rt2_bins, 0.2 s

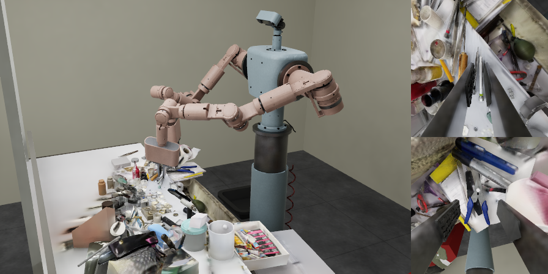R 412 -207 91, -9 6 -99, -46 -89 -1, 58. L 539 -6 104, -6 -37 -93, -81 56 -17, 13. Camera 943 1678 908, -32 -88 -34, -94 34 0

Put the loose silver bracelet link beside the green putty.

0 129 129 128 128 128 128 74 129 129 128 128 128 128 193
